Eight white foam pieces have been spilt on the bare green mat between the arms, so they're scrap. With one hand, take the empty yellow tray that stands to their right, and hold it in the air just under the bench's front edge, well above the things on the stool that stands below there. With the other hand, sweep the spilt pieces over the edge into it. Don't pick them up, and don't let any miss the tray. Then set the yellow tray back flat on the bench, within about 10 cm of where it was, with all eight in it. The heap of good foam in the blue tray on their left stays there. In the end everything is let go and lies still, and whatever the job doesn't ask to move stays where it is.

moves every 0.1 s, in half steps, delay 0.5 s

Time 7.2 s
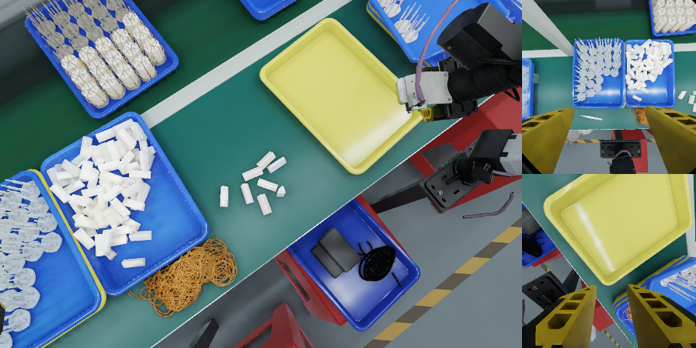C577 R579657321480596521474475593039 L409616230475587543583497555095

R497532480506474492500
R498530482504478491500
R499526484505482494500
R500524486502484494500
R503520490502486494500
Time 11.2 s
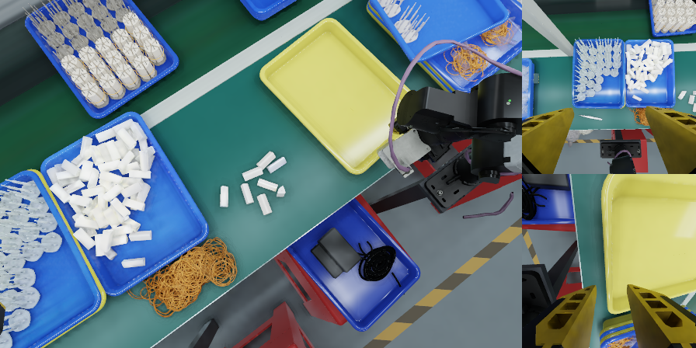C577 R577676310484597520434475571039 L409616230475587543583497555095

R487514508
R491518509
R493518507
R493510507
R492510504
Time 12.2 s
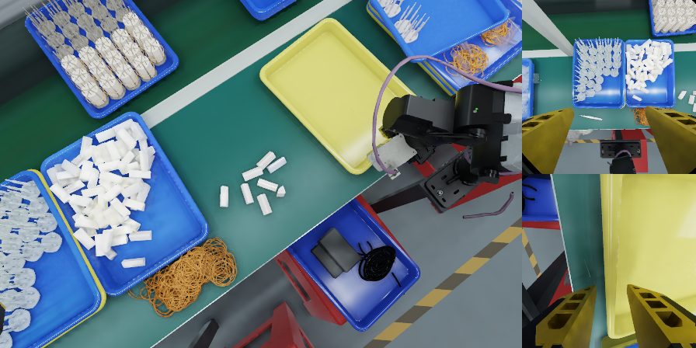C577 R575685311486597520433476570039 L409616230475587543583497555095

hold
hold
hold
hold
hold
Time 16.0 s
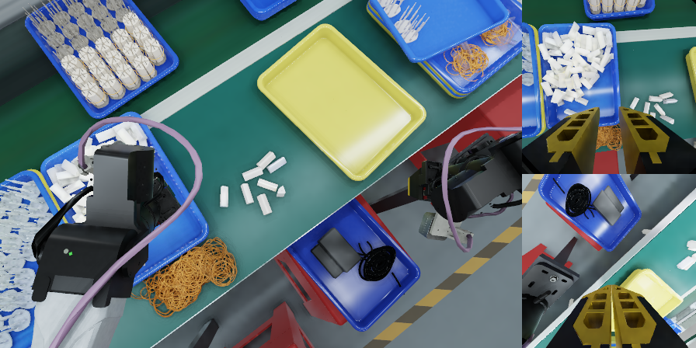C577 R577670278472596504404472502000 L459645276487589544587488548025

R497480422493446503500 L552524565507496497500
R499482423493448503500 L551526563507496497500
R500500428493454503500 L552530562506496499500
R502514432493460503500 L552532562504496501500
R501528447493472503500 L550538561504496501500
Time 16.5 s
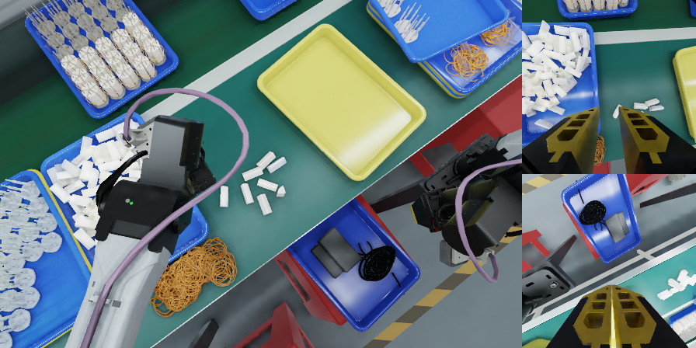C577 R579670266473596496408474470000 L471651288489588546587486548025

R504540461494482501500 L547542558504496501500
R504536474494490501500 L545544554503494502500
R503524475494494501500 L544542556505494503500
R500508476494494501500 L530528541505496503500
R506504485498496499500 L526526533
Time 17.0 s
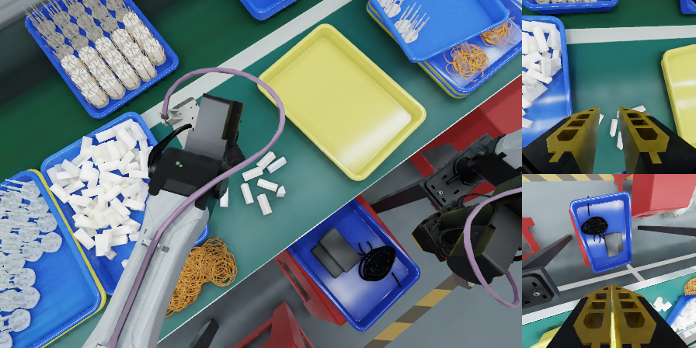C577 R579672254475596488420473446000 L482659300491588547587483547025

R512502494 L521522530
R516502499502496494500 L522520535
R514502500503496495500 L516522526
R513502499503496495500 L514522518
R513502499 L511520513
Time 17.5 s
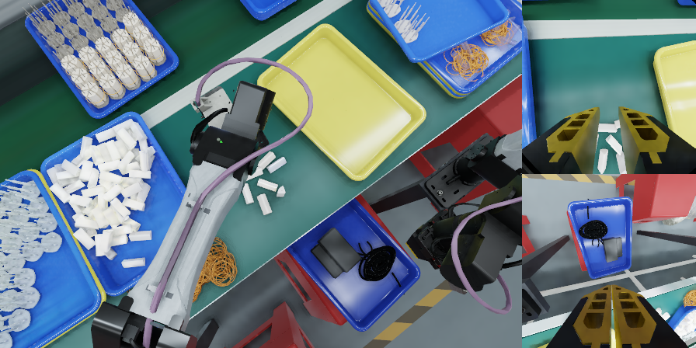C577 R579678252475596486423472443000 L492668309492588548587483547025

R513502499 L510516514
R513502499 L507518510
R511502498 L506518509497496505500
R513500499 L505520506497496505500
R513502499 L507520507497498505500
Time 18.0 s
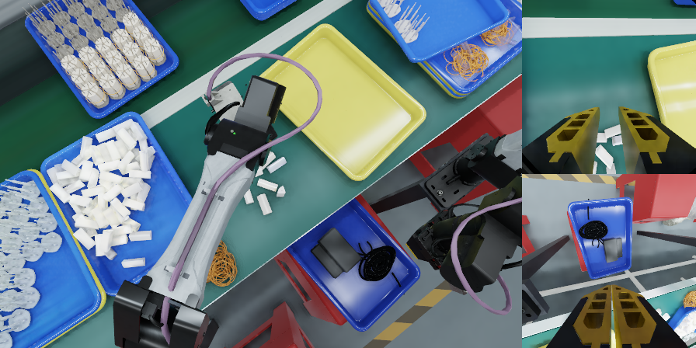C577 R579678252476596486423472443000 L495671314492587549586481547025

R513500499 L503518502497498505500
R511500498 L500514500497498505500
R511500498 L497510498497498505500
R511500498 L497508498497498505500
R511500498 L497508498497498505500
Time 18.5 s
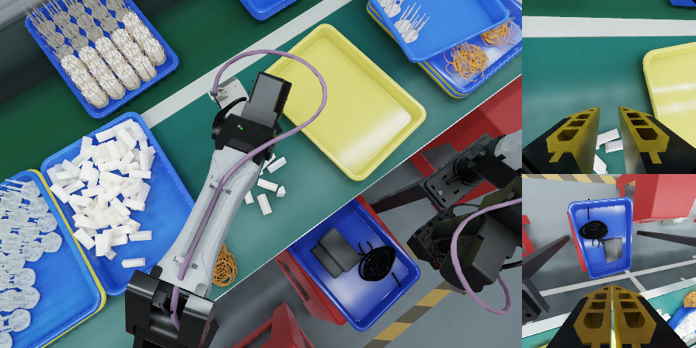C577 R579678252476596486423472443000 L498673317492586550586480547025

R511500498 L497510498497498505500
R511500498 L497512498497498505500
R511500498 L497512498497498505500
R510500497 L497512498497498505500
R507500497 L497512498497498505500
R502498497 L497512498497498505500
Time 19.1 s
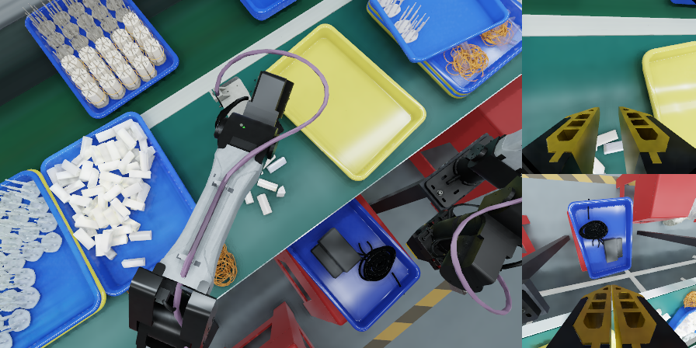C577 R579678252476596486423472443000 L498673317492586550586480547025

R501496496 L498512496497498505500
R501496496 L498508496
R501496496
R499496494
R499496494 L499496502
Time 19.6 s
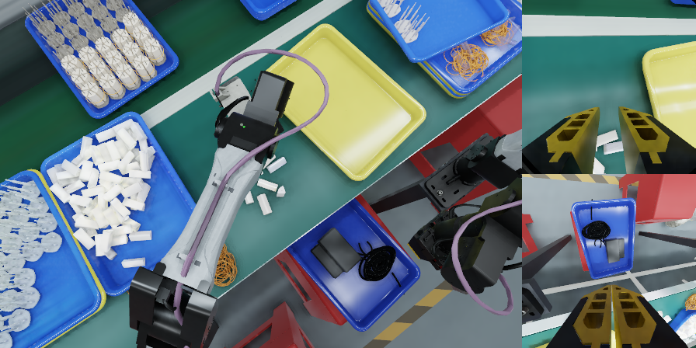C577 R580679252477597488423474441000 L498674317492586550586481548025

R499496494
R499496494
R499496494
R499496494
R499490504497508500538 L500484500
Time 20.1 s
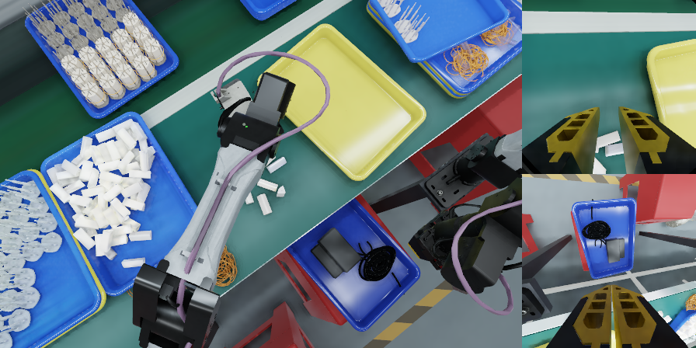C577 R580679252477597488423475441000 L498675317490587548586483548025

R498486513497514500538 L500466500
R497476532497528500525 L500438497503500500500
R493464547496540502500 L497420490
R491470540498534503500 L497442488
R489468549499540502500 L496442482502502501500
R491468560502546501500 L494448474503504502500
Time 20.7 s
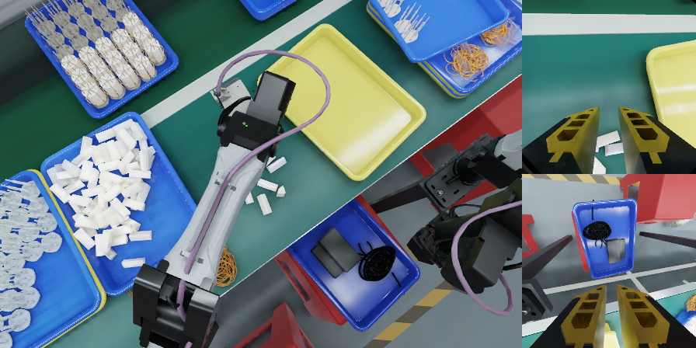C577 R581679252478597488422476442037 L498673317490587549586483549025

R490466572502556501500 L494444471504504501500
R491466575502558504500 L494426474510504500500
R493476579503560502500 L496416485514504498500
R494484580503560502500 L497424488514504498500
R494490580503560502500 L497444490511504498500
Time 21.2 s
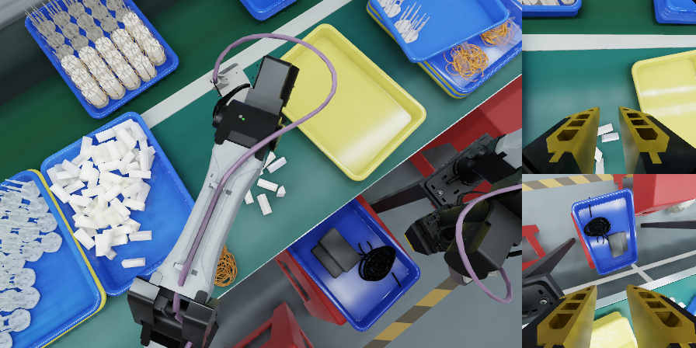C577 R580674260477597491412475459038 L498664317490586550586482548025

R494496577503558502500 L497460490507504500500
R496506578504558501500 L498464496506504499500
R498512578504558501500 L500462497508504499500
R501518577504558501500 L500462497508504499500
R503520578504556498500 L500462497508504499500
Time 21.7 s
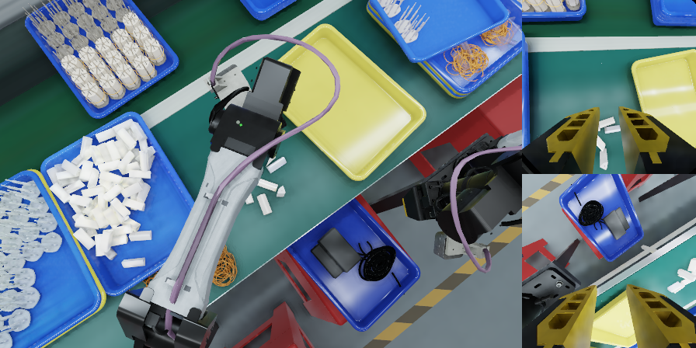C577 R578669273475597499403475493038 L498658314490585552586481547025

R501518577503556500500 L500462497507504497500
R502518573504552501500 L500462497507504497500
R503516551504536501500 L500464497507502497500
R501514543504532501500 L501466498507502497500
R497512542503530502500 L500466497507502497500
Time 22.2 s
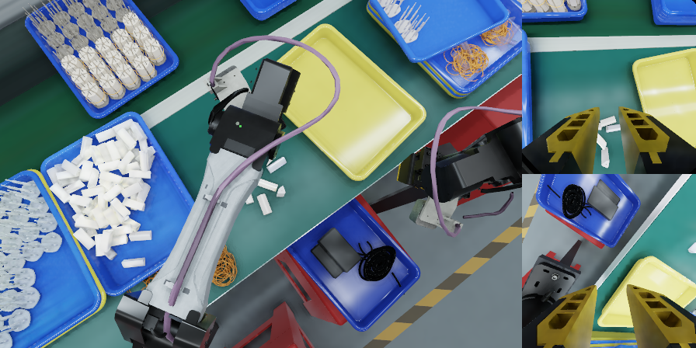C577 R577670287477597508408475529038 L498658314490585552586482547025

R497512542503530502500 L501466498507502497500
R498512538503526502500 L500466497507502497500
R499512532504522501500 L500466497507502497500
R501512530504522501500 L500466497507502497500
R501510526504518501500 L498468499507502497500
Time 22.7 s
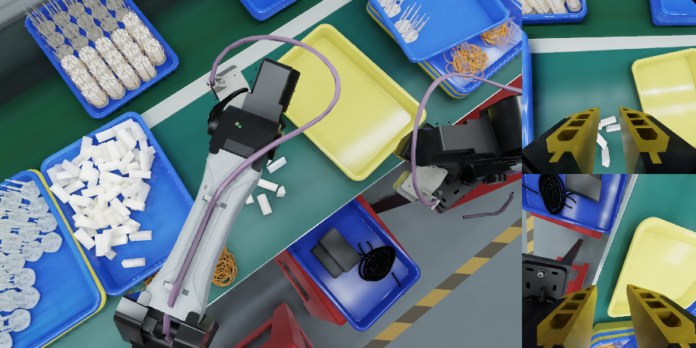C577 R577672297480597513417476550038 L498657314490585552587482547025

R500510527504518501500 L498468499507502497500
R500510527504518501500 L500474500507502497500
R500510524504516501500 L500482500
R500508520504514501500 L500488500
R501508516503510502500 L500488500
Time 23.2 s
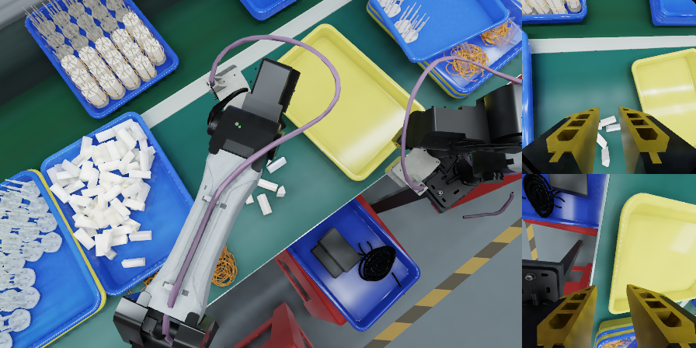C577 R577673303483597516425477562038 L498656314490585552587482546025

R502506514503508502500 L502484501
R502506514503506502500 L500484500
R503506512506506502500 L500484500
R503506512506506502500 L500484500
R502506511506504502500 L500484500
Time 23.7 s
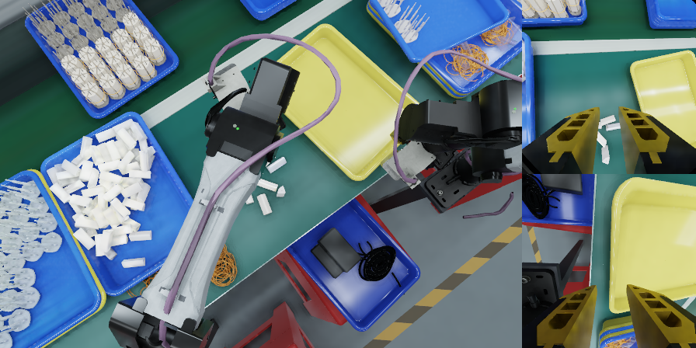C577 R577674305484597516429477566038 L497655313490584553587481546025

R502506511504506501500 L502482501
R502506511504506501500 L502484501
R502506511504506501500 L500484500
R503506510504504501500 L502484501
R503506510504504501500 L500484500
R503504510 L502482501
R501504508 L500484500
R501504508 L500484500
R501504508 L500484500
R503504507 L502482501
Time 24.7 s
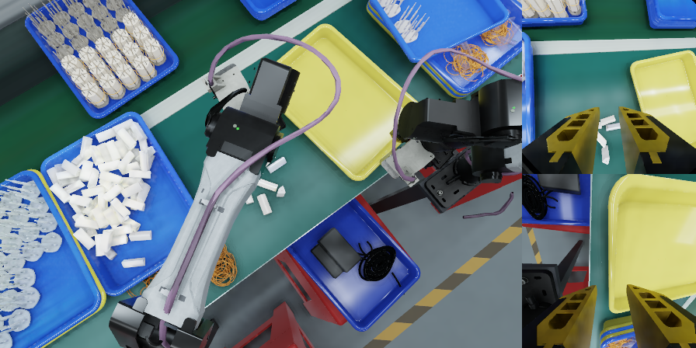C577 R577674305484597517430477567038 L497655313490584553587481546025

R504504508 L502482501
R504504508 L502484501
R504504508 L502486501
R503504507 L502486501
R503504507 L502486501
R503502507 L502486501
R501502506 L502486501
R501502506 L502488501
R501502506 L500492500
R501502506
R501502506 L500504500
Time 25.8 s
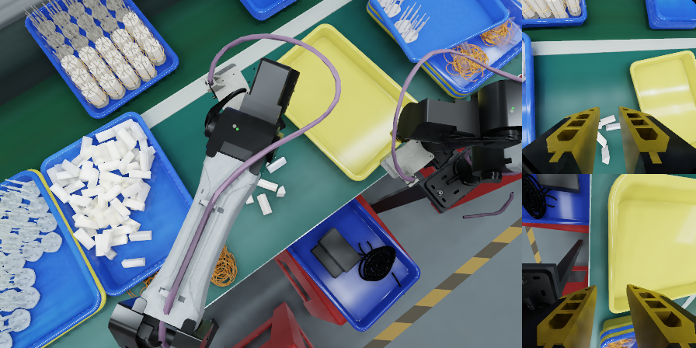C577 R577674306485597518430477567038 L497655313491584554587480546025

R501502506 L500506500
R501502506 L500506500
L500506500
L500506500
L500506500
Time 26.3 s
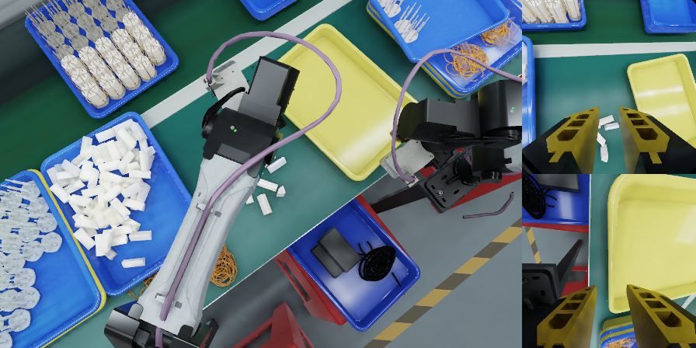C577 R577674306485597518430477567038 L498652314491583555587479545025

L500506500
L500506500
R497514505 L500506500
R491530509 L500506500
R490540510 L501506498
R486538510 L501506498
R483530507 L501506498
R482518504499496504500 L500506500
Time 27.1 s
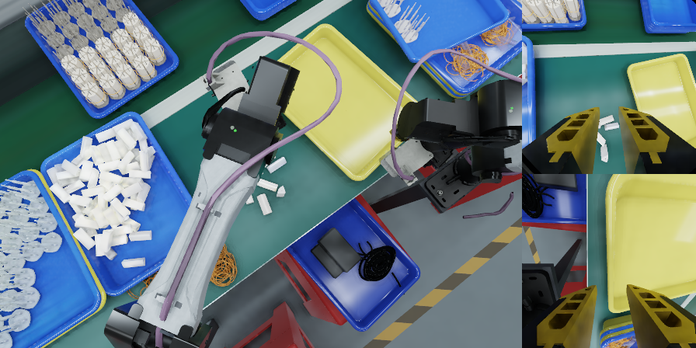C577 R577675306485597519431476568038 L498652314491583555587479545025

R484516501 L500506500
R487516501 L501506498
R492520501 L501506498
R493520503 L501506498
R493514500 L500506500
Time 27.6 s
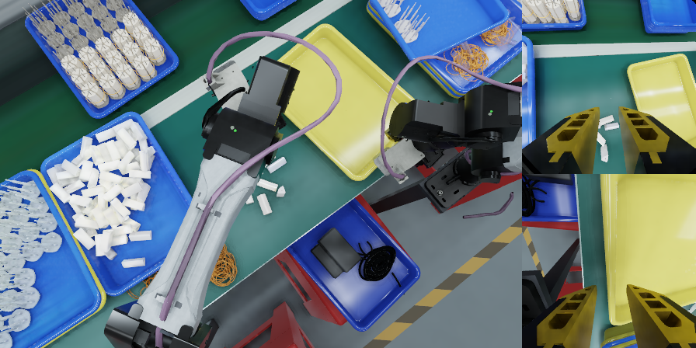C577 R577682309486597519432476569038 L498652314491583555587479545025

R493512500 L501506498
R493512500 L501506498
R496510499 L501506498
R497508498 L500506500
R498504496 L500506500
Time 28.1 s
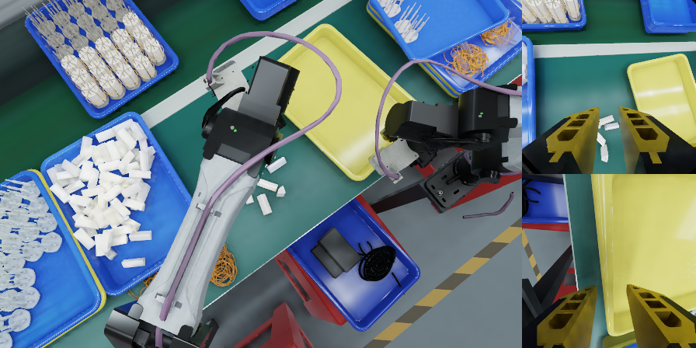C577 R575685309485597520432475569038 L498652314491583555587479545025

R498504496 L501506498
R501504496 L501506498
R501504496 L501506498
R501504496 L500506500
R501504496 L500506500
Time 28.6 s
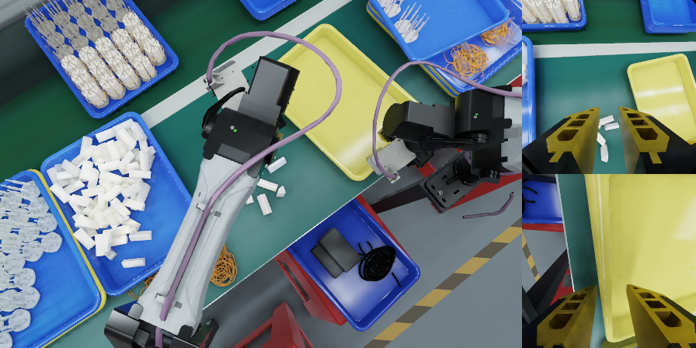C577 R574686310484597520432474569038 L498652314491583555587479545025

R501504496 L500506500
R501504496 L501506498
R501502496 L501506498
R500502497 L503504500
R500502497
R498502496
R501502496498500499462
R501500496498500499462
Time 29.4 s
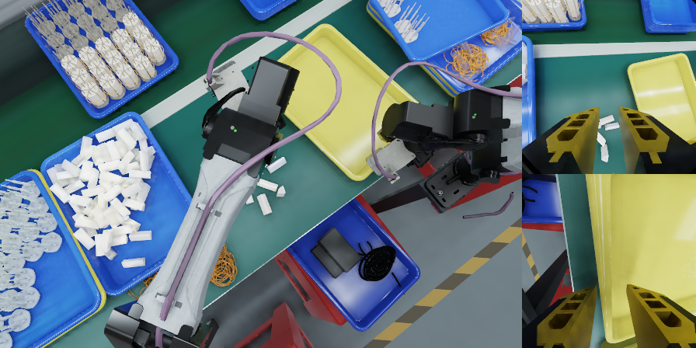C577 R574686310484597520432475569038 L497653313491583555587479545025

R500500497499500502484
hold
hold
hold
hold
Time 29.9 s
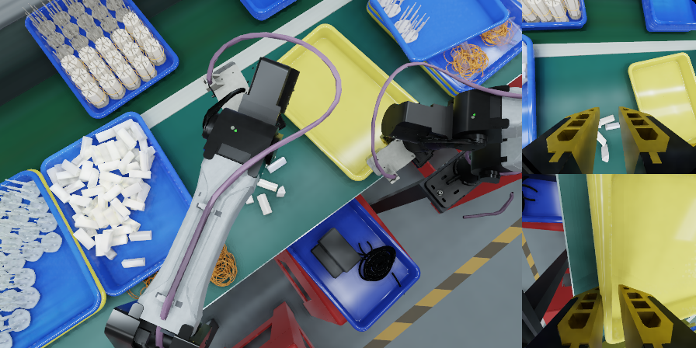C577 R574687310485597520431475568010 L497653313491583555587480545025

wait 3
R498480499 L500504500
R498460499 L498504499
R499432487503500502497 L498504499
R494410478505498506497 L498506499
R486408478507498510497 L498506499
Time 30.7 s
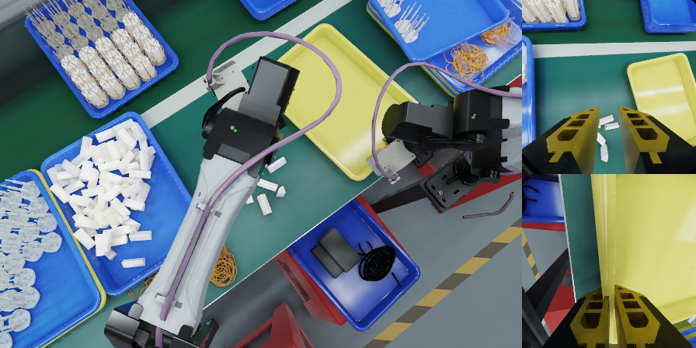C577 R575687310485597519431475568004 L498652314492583555587479545025

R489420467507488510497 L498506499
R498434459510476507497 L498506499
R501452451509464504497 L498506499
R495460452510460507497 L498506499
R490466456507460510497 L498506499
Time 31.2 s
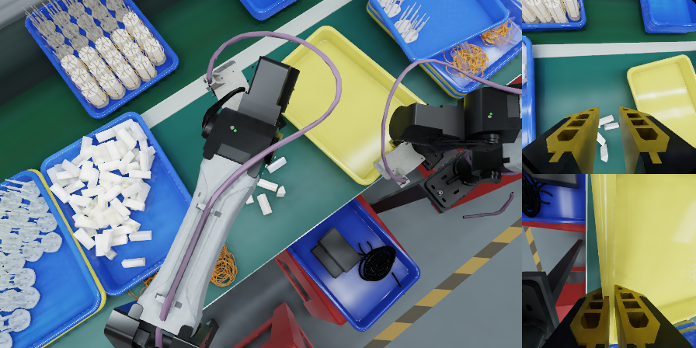C577 R576680306485597517429477567004 L498652314492583555587479545025

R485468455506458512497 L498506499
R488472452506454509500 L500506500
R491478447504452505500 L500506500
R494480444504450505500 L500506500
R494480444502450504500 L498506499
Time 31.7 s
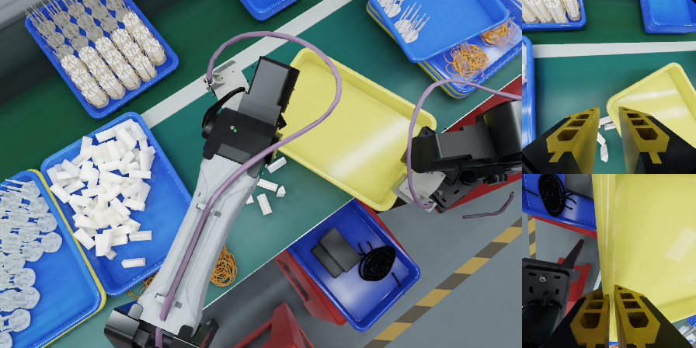C577 R577673293480597513415476546000 L498652314492583555587479545025

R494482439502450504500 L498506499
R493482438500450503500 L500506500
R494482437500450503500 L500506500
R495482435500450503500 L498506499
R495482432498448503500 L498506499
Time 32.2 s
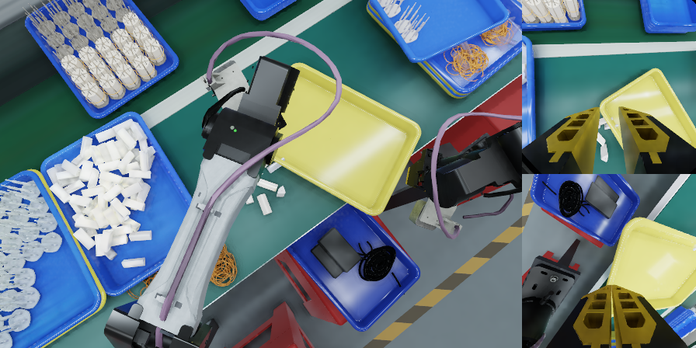C577 R577671283474596507406473520000 L498652314492583555587479545025

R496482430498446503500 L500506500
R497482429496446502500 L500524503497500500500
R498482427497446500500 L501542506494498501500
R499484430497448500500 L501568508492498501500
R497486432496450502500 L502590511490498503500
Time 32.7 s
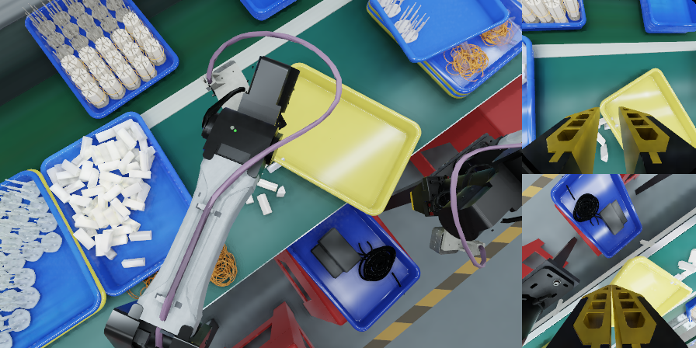C577 R578670272472596500405472488000 L498652314492583555587479545025

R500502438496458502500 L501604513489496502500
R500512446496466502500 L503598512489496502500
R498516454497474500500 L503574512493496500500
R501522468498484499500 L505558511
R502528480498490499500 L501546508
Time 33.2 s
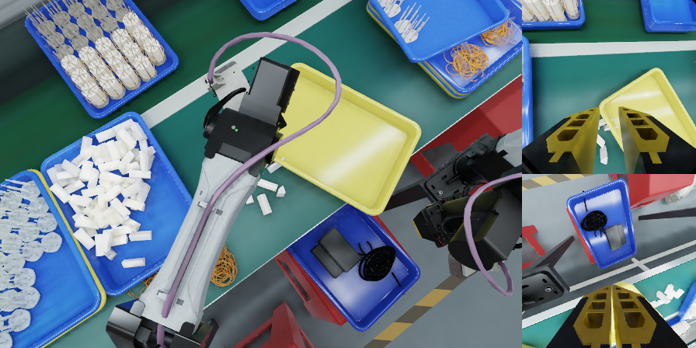C577 R579670260474596491414473458000 L498655314492583555587479545025

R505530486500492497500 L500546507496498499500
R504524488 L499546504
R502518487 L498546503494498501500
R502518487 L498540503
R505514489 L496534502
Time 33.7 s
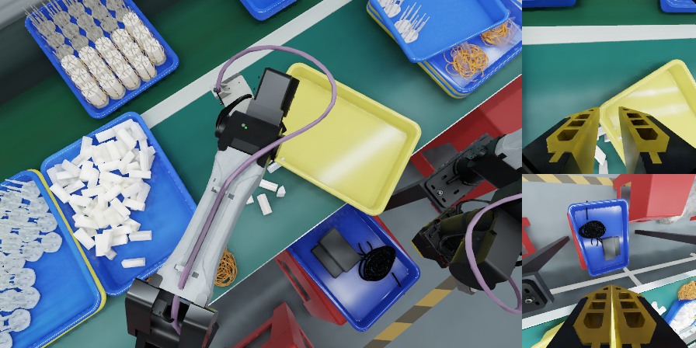C577 R579673252475596485422471444000 L499668316490585551587482546025

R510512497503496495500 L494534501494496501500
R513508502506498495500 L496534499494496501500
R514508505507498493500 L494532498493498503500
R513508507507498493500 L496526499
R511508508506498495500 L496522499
